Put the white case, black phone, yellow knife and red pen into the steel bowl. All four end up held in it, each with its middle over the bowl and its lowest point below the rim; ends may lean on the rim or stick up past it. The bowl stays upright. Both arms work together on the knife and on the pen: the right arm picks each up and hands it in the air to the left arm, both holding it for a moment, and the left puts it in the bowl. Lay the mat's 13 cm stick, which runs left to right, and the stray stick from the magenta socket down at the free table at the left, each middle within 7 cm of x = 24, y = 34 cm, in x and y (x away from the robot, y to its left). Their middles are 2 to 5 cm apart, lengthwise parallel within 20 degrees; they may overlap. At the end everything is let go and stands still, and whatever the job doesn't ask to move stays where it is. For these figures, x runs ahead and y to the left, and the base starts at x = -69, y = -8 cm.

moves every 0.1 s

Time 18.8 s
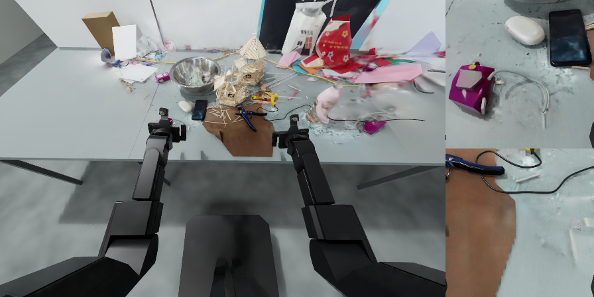C561 R569635347506558581599487502099e577608231 L438627351492551586599513501099e432607233

B505501500
B510502499
B514503498
B518504498
B520504498
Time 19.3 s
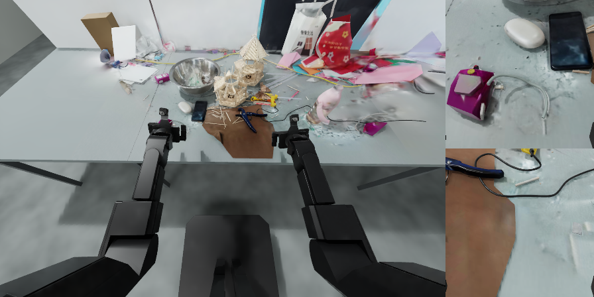C560 R571633350507558581599487501099e578605233 L440625355493551586599513500099e433605236

B520504498
B520504498
B520505498
B520505498
B520505498
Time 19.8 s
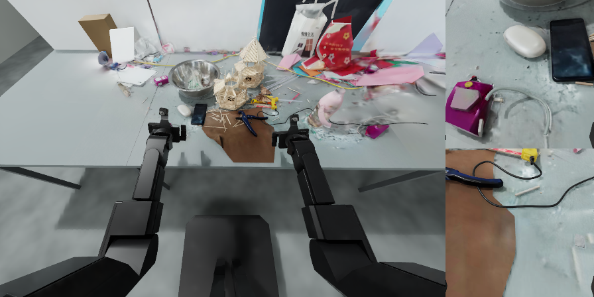C560 R574636348507558581599487501099e581608232 L443627353493551586599513500099e436607235

B520505498
B520505497
B520505497
B520505498
B520504498
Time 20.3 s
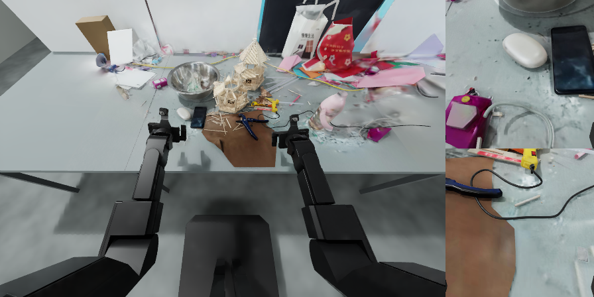C561 R573635348506558581599487502099e581607232 L442627353492551586599513501099e436607234

B520504498
B520504498
B520505498
B520505498
B520505498
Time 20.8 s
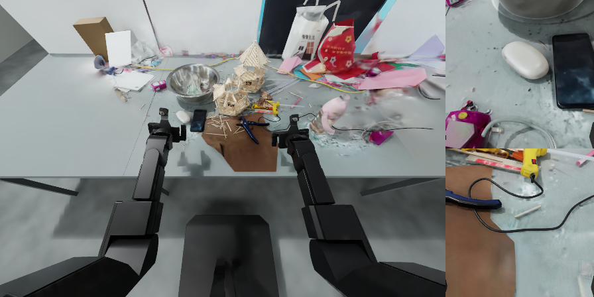C560 R571635350506558581599487502099e580607234 L441627355493551586599513501099e434607236

B520505498
B520505497
B520505497
B520505498
B520505498
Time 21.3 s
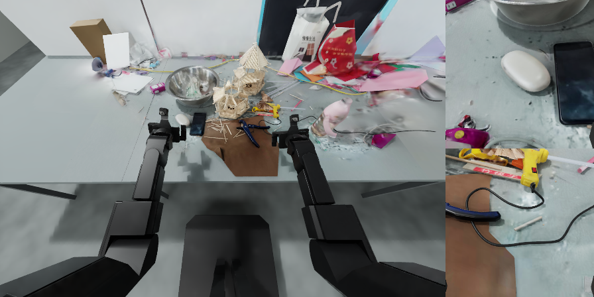C560 R571634349506558581599487502099e579606233 L441626354493551586599513501099e434606236

B520505498
B520504498
B520504498
B520504498
B519505498
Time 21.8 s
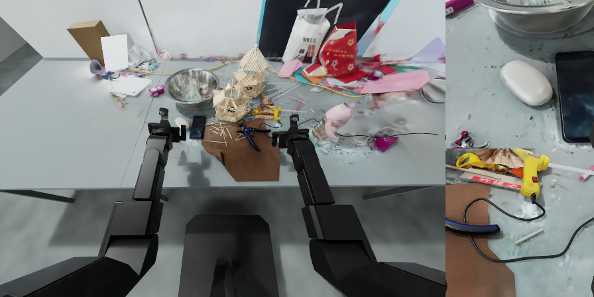C560 R571635354506558581599487502099e580607238 L441627358492551586599513501099e434607239

B519505498
B519505497
B520505497
B520505498
B520505498
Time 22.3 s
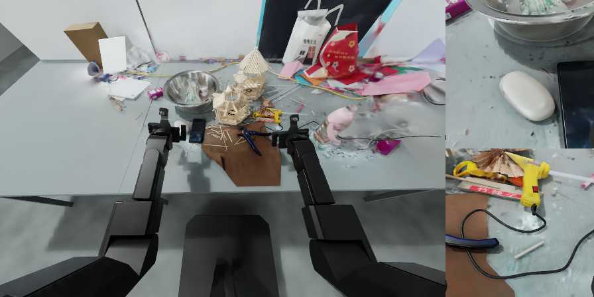C560 R574629347506558581599487502099e582602231 L444621352493551586599513500099e437601233

B520505498
B520505498
B520504498
B520504497
B520504497
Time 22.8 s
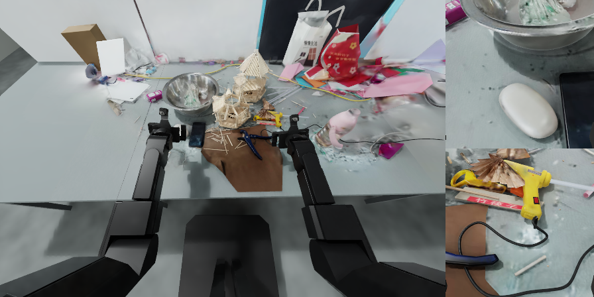C560 R571635349506558581599487503099e580607232 L440627352492551585599513501099e434607234

B520505498
B520505498
B520505498
B520505498
B520505497
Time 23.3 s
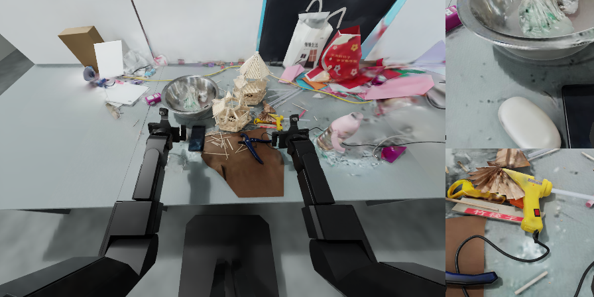C560 R573633351506558581599487502099e581605235 L442625356493551586599513501099e436605237

B520505497
B520505498
B520505498
B520505498
B520504498
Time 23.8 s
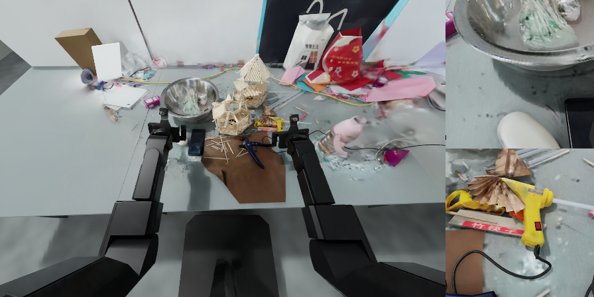C561 R572634348507558581599487501099e580606232 L442626354493551586599513500099e435606235

B520504498
B520504498
B519505497
B519505497
B519505498
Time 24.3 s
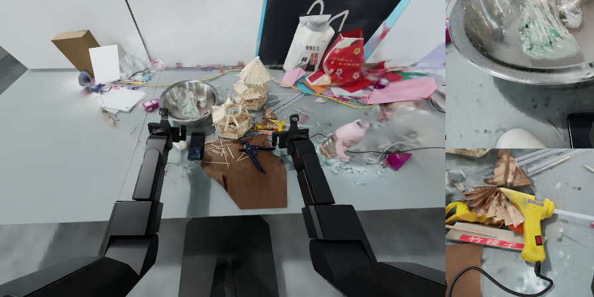C560 R572633350507558581599487502099e580605233 L441625355493551586599513500099e434605236

B520505498
B520505498
B520505498
B520505498
B520505498
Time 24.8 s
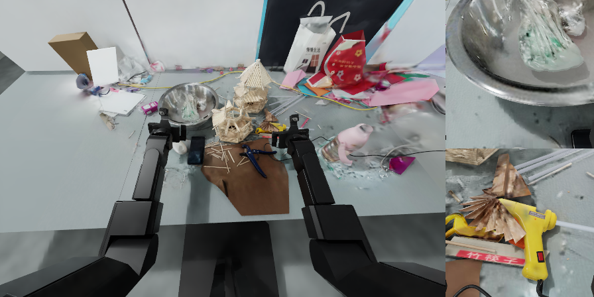C560 R575635344507558581599487501099e582607228 L445627350494551586599513499099e437607232

B520505498
B520504497
B520504497
B520504498
B520505498
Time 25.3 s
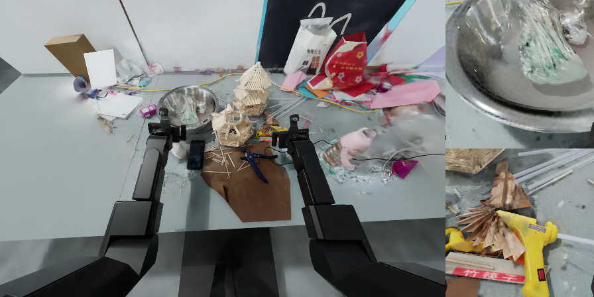C560 R571635352506558581599487502099e580607236 L441627356493551586599513501099e435607238

B520505498
B520505498
B520505498
B520505497
B520505498
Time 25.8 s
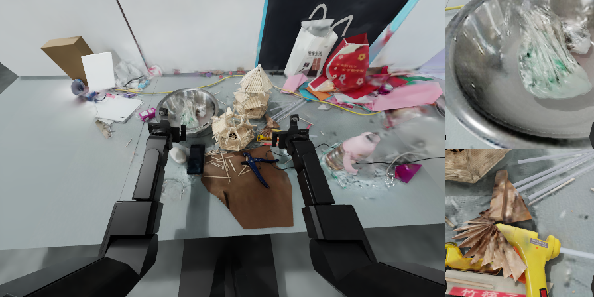C560 R571632350506558581599487503099e580604234 L440624354492551585599513501099e434604235

B519505498
B519505498
B519505498
B520504497
B520504497
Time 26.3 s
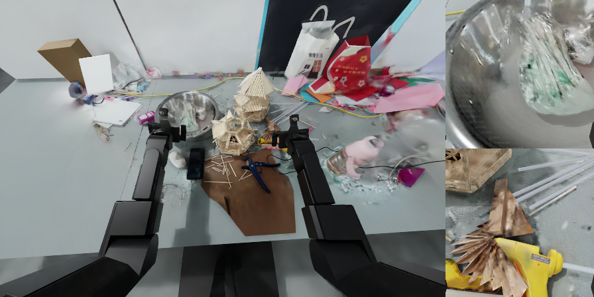C560 R575635349506558581599487502099e583607233 L445627353493551586599513501099e438607235

B520504498
B520505498
B520505498
B520505498
B520505498
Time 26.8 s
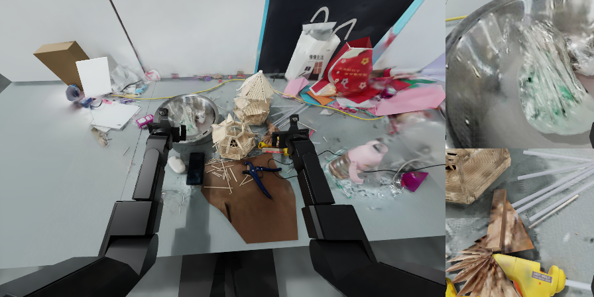C560 R572634352507558581599487501099e579606235 L442626357493551586599513500099e434606239

B520505498
B520505498
B520505497
B520505497
B520505498
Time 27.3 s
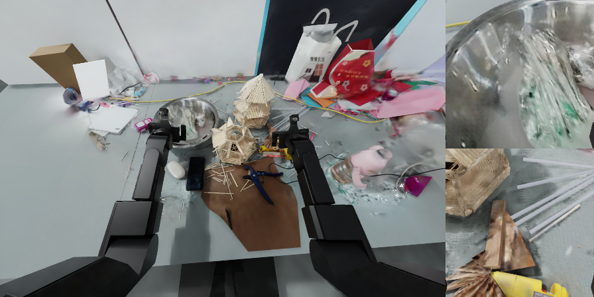C560 R570633351505558581599487503099e580605235 L440625354492551585599513502099e435605235

B519505498
B519505498
B519504498
B515504498
B510503499
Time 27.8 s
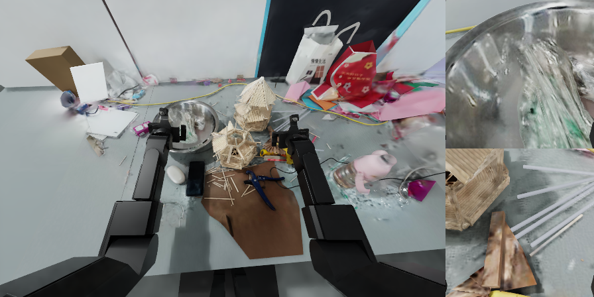C560 R572633349506558581599487502099e580605233 L442625354493551586599513501099e435605235

B506502499
hold
hold
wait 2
R499501500498503503500 L488501495497501500495
R498501499496505506500 L475503490494503500495
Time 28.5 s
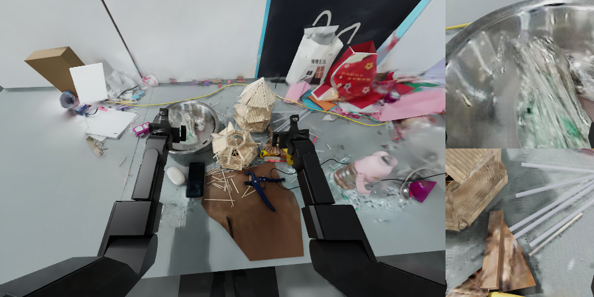C562 R574637343508560579599488499099e580609227 L443629349497554584599511497096e434608231

R494501500495506508494 L459500488493502501488
R494499502495508509494 L453499484492502502489
R494497504496508510500 L458501483492503502493
R495496504499505506500 L474501488495501502500
R497497503498505506500 L473501489495501501494
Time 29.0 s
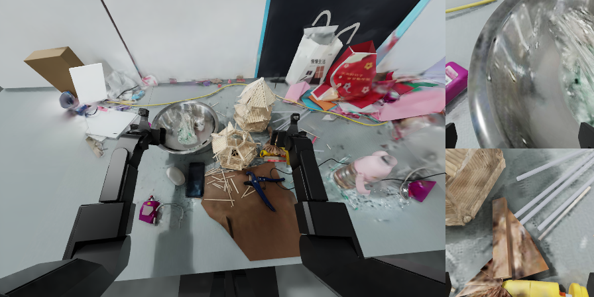C560 R571636347508568573600499490093e574606235 L425626347499564577599511492082e419599232

R496499501496507508500 L473503485493503499494
R494497503496508510500 L458502482491502502492
R494496504498505507500 L465502487494500502495
R496496504498505506494 L471507489494501501488
R496499502496507508494 L474514485491503499490
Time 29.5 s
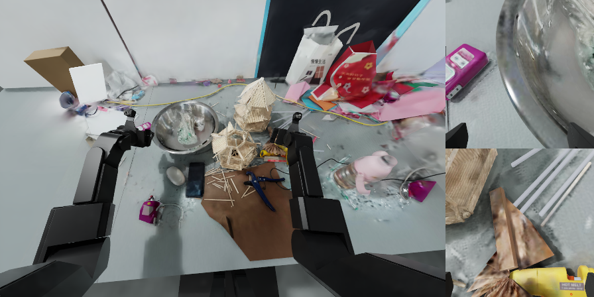C560 R570636346508575566597509479089e569607237 L414626342505571570598509484065e410594230

R494499503495508510494 L460515482489502501495
R494498503498505507500e497499508 L465508487493500502500
R495498503498505506495e500499508 L470512488494500501494
R495501500495505506500 L474519486492502500494
R496500503495506508500 L464524483489502500490
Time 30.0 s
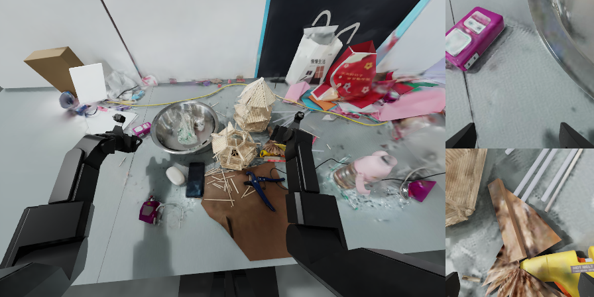C560 R569636346506580559593518467081e566607240 L400631336507580560597507479055e401588230

R496499505497504506500 L470514488493501501494
R494502502496505507495 L473514490493500501488
R494504499494507509495 L476516491492503500489
R493503501494508510500e498498512 L468521489491503500493
R494501504497505506500e504498510 L470510494494500501500
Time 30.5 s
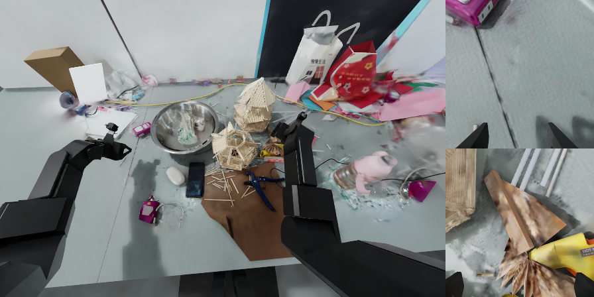C560 R567637346501585552585527454076e564606244 L387639330509587549596505474040e394582232

R495502503497503504495 L473510494494500500494
R498503500494506507495 L476514493493503499494
R497502501494507508500 L467519489491501500492
R496502502493510510494 L462515489491500501490
R489506499491511513494e496496516 L467514490492501501492
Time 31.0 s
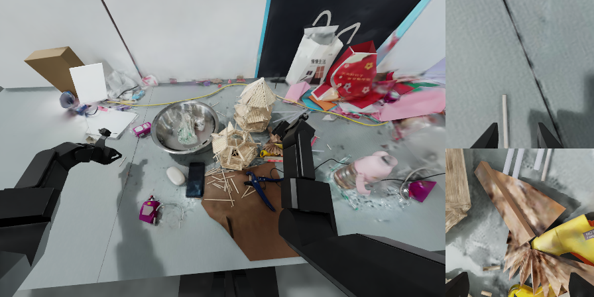C562 R568642339496590543573532439066e563608243 L377650323513592538594500467025e389579235

R488507500491512512492e498495516 L482508496496500501500
R492506499491511509495 L491503497
R491506499491512510494 L498501499
R489507497490513511500
R487509495489514510494e496495515
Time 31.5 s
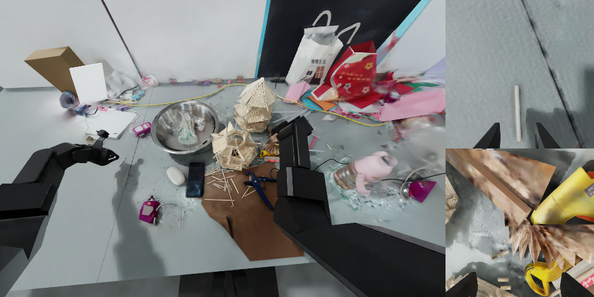C562 R565645337488595529549531419056e560607250 L374652322513593535594499467024e388577237

R488510495490514508500e500495514
R488511494490512505493
R491510494490512504495
R491506497493508503500 L498499500
R489506497495506504500e503497508 L498499500
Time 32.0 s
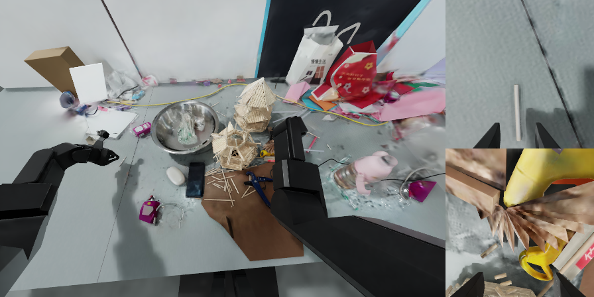C560 R560645339485597519531522408047e558601260 L373648325512593535595500468024e388573241

R492506496495507503500e506497507 L498499500
R496506496494505501500
R502505497495506501500
R502502500497504500500
R500503498496505501494
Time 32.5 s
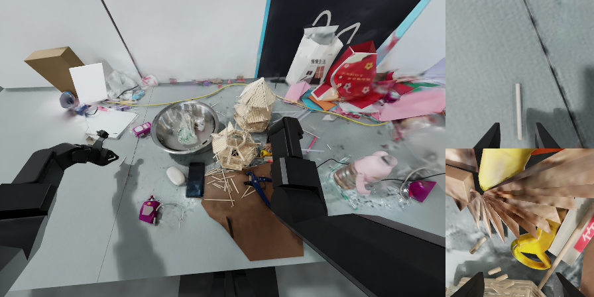C560 R557647337482598513520516403047e558601262 L372648324512593535595500468024e387573241

R498504497495506502494
R499503499497504501500
R498502501
R497501501
R496500501
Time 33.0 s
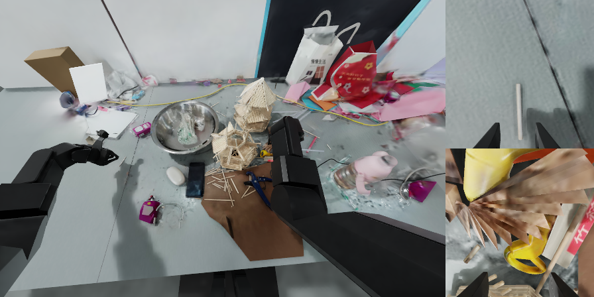C560 R558649336482598510514513402041e558600263 L372648325512593535595500468024e387573241

R495500501
R496500501
R496499501
hold
hold
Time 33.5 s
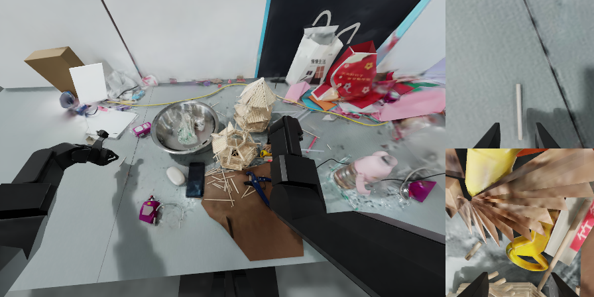C560 R557648336482598510514513402041e557600264 L372648325512593535595500468024e387573241

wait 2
R497502499496500502500 L500507499497499500500
R493505498492500505500 L500514499494498501500
R495511499491500504500 L502520499492497501500
R498514498492500503500 L506523498493498501500
R499514496493500503500 L510522498494499500500
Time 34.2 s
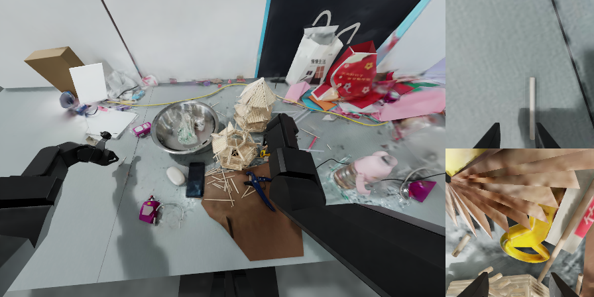C560 R552652335475597499513502401041e557597269 L370654324507596527596501471024e388572246

R503514496496500501500 L510518498496499499500
R504512498 L506512500
R503510498 L506510500
R502508499 L507510499
R500507500 L508511500
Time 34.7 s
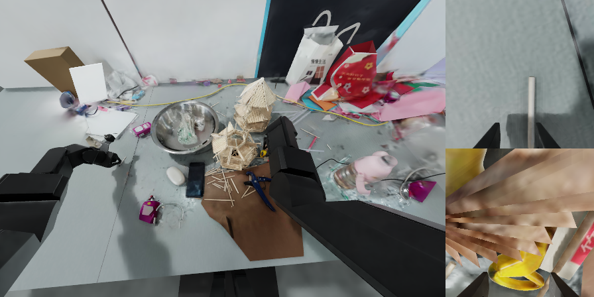C560 R554657334476597496513500401041e557597269 L370657323506597525596501472024e390573249

R499506501 L508511501
R497507500 L508510501
R497505500 L508507501
R497502499 L508506500
L508504501
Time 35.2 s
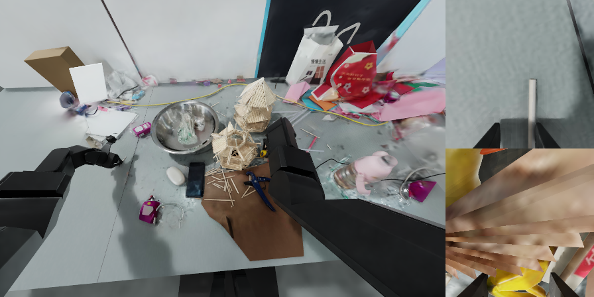C560 R554659334476597496513499401041e557597270 L370660323506597524596501472024e390573251

L508504502
L508503502
L508503502
L507503501
L504501501
hold
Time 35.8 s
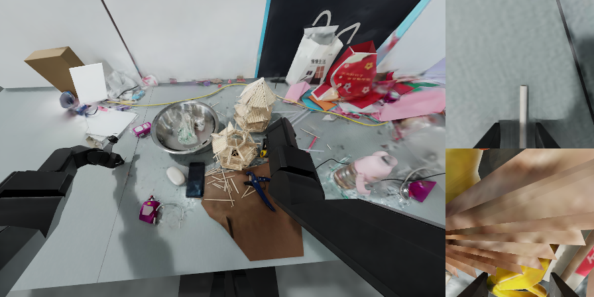C560 R554659334475597496513500401041e557597270 L371661324507597524596500472024e391573251

hold
R500500500500500500494 L501501499500500499494
R501500500500500500494 L501501499500500499494
R500500500500500500488 L500500500500500500488
R501500500500500500488 L500501499500500500490
R500500500500500500488 L501501500500500500492
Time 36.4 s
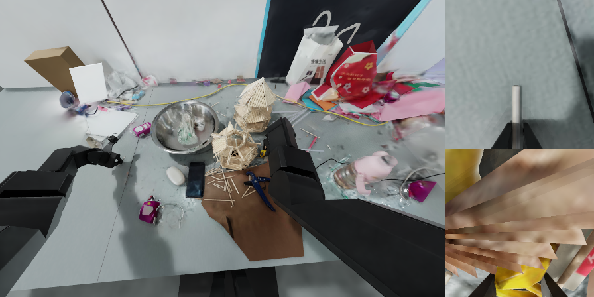C560 R553659335475597496513500401030e557597270 L371661324507597525596500472005e391573252

R501500500500500500488 L501500500500500500495
R501500500500500500494
R501500500500500500494
R501500500500500500494 L500501498
R501500500500500500504
R495499500500500501500 L501491499500505500504
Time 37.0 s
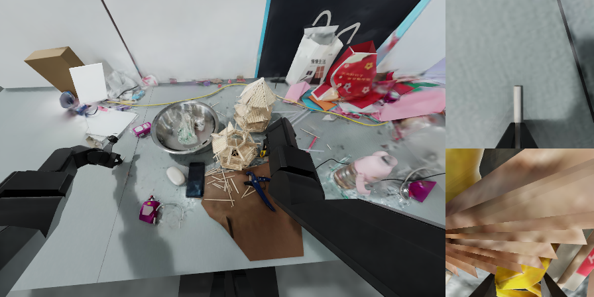C560 R553659335475597496513500401030e556597270 L372661324508597524596499471003e391573251

R490497500500499502500 L501481500500510500500
R483496500501499503500 L506476497501514501500
R479497501502498504500 L508477489501517502500
R482495500502497503500 L519486483500519502500
R490494497503497500500 L526492483500518502500
